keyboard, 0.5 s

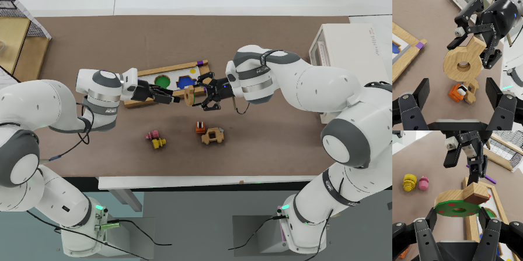R -16 1061 626, -88 47 2, -17 -37 91, 66. L -81 1044 616, 88 46 9, 38 -58 -72, 78. Camera 1200, 0 91 42, 100 0 0

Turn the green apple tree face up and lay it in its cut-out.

R> a6 w14 i7 q3 l9 x40 L> a69 r11 s9 k1 j12 x1
